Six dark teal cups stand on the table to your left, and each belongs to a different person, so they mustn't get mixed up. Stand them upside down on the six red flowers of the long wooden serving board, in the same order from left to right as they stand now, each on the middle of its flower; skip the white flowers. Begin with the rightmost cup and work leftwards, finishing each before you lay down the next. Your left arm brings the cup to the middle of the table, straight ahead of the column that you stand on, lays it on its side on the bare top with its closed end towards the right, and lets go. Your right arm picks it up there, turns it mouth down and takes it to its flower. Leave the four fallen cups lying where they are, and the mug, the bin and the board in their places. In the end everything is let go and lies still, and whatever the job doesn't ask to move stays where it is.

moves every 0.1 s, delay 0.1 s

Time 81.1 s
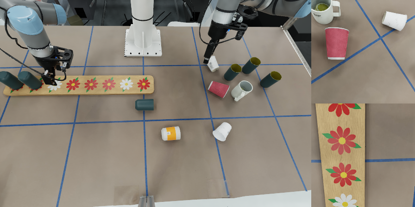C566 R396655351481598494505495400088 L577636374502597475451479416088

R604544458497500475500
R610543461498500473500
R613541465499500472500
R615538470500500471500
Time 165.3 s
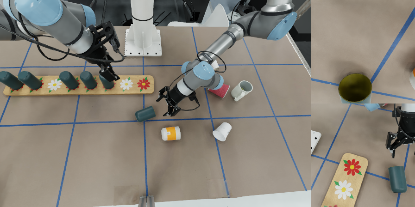C566 R473621342532593516535504406088 L522677324449583478539500408088

L572449484509500477500
L567452485509500479500
L562456486508500481500
L549465490507499485500
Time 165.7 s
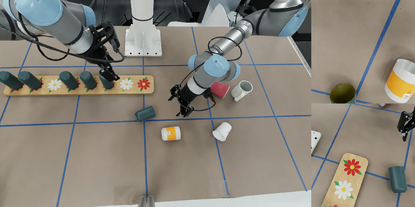C566 R473621342532593516535504406088 L538666320465592485539500408088

L538472492505500488500
L524480495503500493500
L515487496502500496500
L508492498
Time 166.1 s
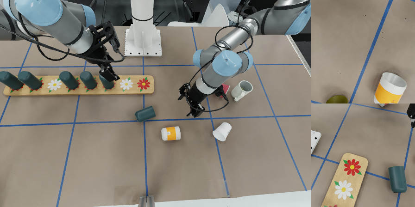C566 R473621342532593516535504406088 L548659319475596490539500408087

L504495498
L502497499
L501497499
L501498499
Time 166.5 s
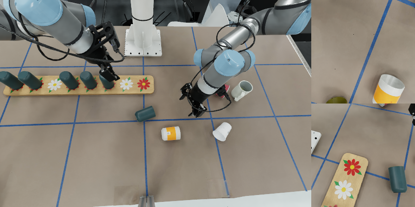C566 R473621342532593516535504406088 L549658318476597490539501408087

L501498499
L501498499
L501498499
L501498499
L501498499
L500498499
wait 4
R501501498
R505505494
R510512488500499499500
R517520481500499497500
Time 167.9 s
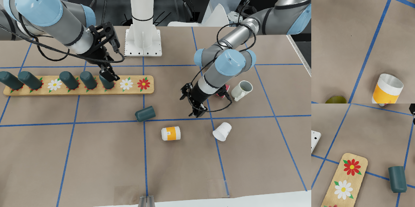C566 R473622342532593516535504406088 L550657318476597490539501408087

R523529474501499496500
R527538469501499495500
R530546464501499494500
R531553462501499493500
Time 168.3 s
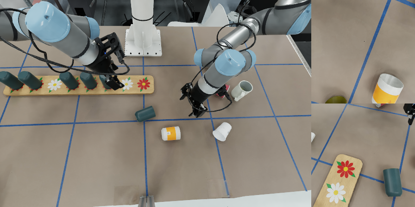C566 R478628336535592516536503407088 L550657318476597490539501408087

R531560461501499492500
R529565462502499492500
R526569464502499491500
R521571468502499491500
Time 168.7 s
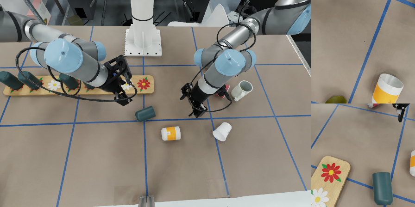C566 R485641326540590517537501407088 L550657318476597490539501408087

R516572473502499491500
R510571478503499491500
R505568484503499492500
R501564489503498492500
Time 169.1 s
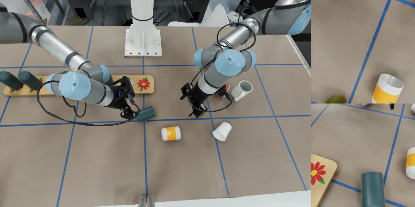C566 R489659319547586519537500407088 L549657318476597490539501408087

R498558493503498493500
R495551497502498494500
R494543500502499495500
R494534501502499496500
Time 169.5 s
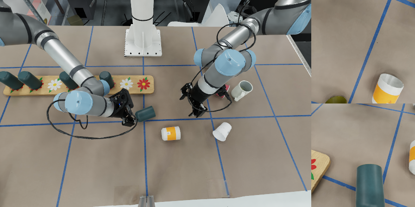C566 R489673317551583521539500408088 L549657318476597490539501408087

R495525502502499497500
R497516502
R499509502
R500505502
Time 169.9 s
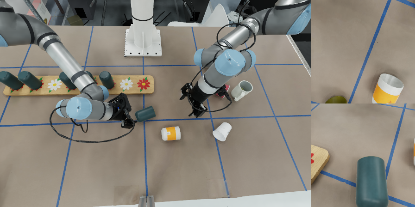C566 R488680317554581523539500408088 L549657318476597490539501408087

R500502501
hold
hold
hold
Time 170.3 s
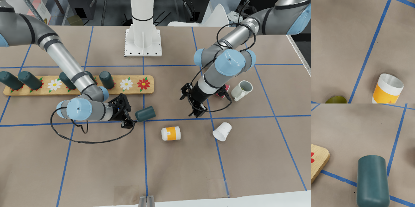C566 R488681317554581524540500408088 L549657318476597490539501408087

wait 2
R504503501
R508508501
R511512502499501500500
R512516502
R513517502
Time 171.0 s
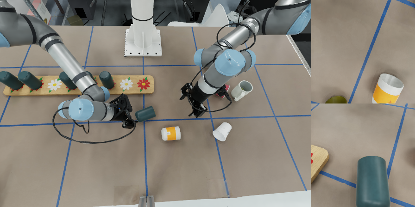C566 R489682317554581524540500408088 L549657318476597490539501408087

R514518503
R514518503
R513519504
R513519504
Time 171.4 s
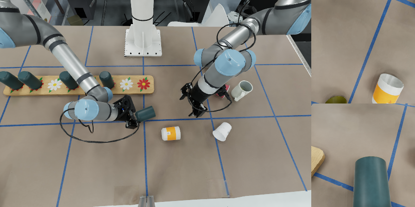C566 R492686318554581523539500408088 L549657318476597490539501408087

R513519504
R513519505
R512519505
R512519505
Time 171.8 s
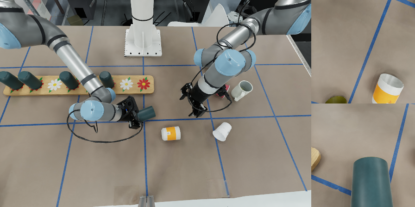C566 R496691319554581523539500408088 L549657318476597490539501408087

R512519505
R511516504
R509513503
R506509502500501500460
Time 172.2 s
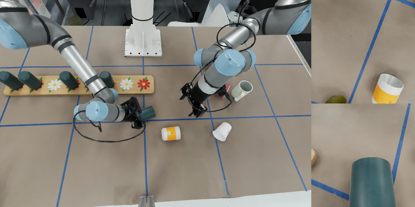C566 R498695320554581523539500408088 L549657318476597490539501408087

R504506501500501500460
R502504501500501500460
R501502500
R500501500500500500460
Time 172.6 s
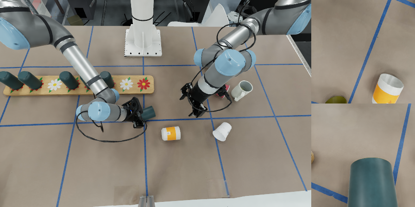C566 R499696321554581522538500408073 L549657318476597490539501408087

R500501500500500500460
R500501500500500500460
R500501500500500500460
hold
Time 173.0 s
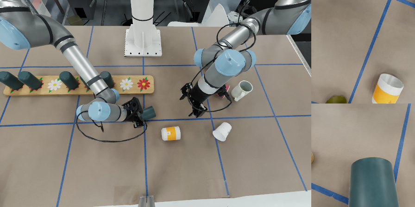C566 R500696321554581522538500408068 L549657318476597490539501408087

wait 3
R499490502499499500490
R499478505497497501490
R499465517491492503490
R497456528485488505490
R496454539480485506490
R496455549477482507490
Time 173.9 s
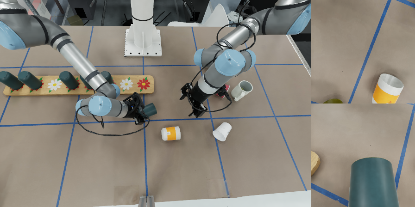C566 R500689324552583520543495410068 L549657318476597490539501408087

R496458555475480508490
R495459557474480509490
R495460557474479509490
R495461557474479509490
